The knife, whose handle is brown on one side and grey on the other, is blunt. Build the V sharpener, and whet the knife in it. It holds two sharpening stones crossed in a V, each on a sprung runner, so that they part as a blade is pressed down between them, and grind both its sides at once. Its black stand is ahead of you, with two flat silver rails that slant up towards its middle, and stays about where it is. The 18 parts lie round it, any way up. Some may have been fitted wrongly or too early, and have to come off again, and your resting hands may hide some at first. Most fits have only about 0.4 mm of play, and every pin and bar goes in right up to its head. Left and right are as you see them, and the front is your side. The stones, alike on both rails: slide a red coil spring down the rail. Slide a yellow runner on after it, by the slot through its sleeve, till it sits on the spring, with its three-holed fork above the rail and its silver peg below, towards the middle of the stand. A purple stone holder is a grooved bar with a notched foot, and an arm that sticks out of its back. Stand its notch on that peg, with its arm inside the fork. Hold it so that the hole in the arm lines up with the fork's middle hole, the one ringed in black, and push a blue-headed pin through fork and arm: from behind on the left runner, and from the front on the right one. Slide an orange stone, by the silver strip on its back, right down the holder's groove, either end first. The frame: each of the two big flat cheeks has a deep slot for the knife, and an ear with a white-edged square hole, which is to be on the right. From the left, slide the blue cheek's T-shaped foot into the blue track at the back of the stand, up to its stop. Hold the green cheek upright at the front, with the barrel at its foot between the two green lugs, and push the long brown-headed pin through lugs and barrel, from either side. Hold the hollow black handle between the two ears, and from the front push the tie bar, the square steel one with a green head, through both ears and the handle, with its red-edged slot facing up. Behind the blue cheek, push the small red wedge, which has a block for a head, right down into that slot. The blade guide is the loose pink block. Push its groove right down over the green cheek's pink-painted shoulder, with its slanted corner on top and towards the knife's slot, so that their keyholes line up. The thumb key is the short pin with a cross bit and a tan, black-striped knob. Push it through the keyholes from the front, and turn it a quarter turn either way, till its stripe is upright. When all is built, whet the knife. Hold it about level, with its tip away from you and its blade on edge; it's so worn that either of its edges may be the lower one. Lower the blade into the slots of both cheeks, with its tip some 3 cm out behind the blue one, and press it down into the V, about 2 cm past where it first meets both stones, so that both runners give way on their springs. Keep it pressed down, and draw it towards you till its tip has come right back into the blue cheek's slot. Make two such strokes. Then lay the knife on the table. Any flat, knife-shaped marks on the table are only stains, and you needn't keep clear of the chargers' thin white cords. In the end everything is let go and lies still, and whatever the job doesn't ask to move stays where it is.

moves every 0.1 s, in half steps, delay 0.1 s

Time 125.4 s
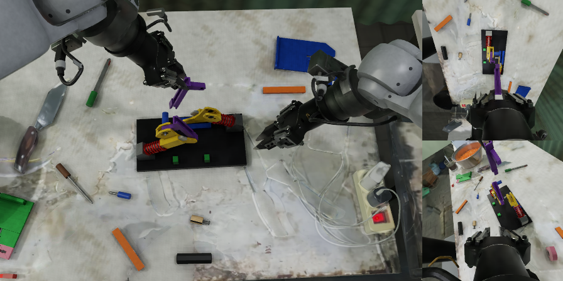C569 R520710330439578489527534590022e619608273 L491680348541591504492499600018e403582280

R494494497504500499513 L495512503
R485488493506500499513 L498508500
R453494478510498500510
R426508469512498500500e485490516
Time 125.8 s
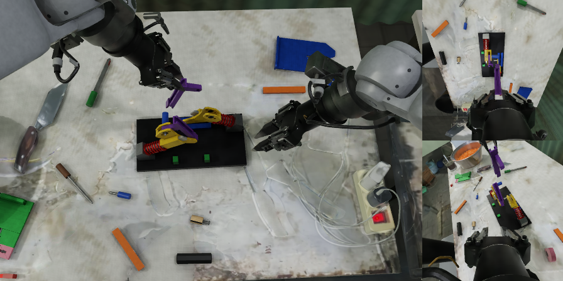C569 R518709330440579493528530591033e618606274 L489682349541591504496498600018e404582281

R394526454513494498500e469498541
R381540449515494496500
R372550444513494498500
R371554446513494498500
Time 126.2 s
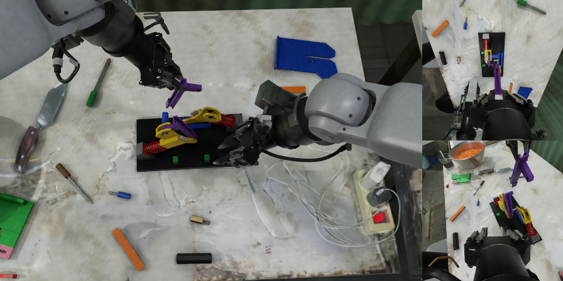C569 R497715325441581502528518594035e611607282 L489682349541591504496498600018e404582281

R373560450513494498500
R374562452511494498500
R387564460509496497500e406570573
R396562470509496497500e409576560
